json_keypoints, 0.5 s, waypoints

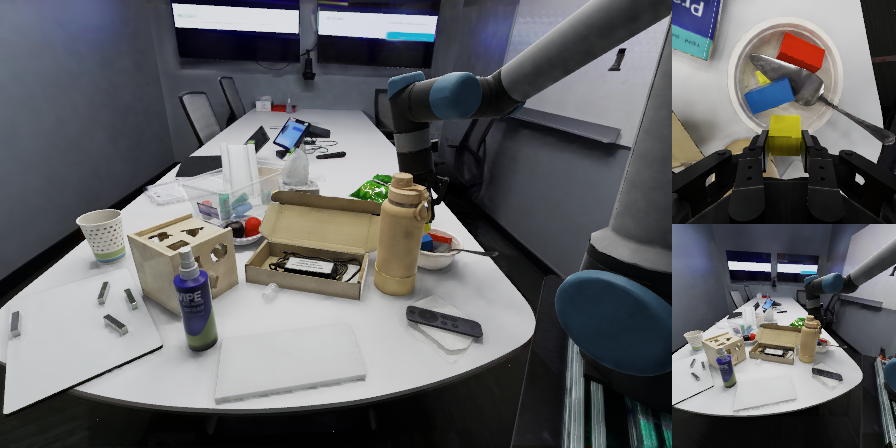R 411 -121 144, -25 -6 -97, -94 -24 26, 27. Camera 187 565 446, 51 -75 -43, -82 -57 3
{"arm": {"points": [441.5, -114.5, 259.8, 433.6, -115.8, 137.7, 389.3, -127.1, 149.9]}}

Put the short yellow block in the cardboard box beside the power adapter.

{"arm": {"points": [587.7, -29.5, 285.2, 584.7, -30.4, 164.8, 565.9, -37.0, 167.0]}}
